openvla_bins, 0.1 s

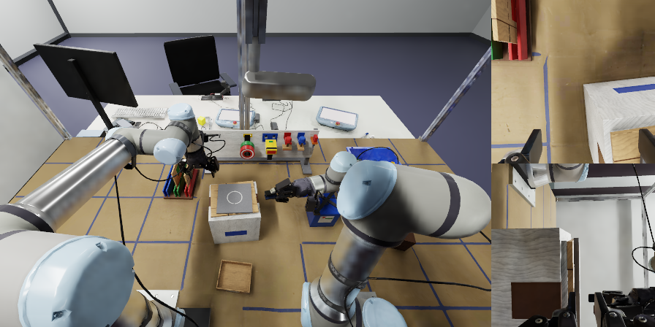R 87 123 825, -98 19 -10, -6 -68 -73, 21. L -175 56 868, 7 68 73, 100 -6 -5, 87. Camera 926, 0 -68 -73

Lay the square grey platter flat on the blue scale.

128 128 128 128 129 128 61 140 135 120 127 128 126 255
